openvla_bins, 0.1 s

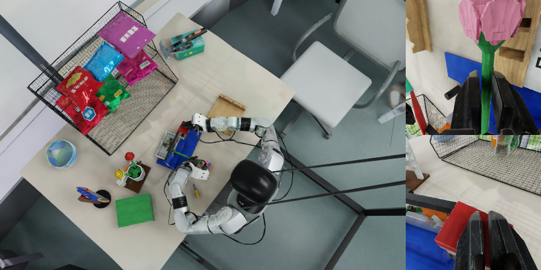R -84 -41 1281, -95 4 30, 5 -95 29, 7. L -37 114 1282, 27 -33 90, -30 86 41, 9. Camera 1331, 0 -28 -96

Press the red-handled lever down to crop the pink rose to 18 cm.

128 129 130 129 128 128 22 128 128 128 128 128 128 0
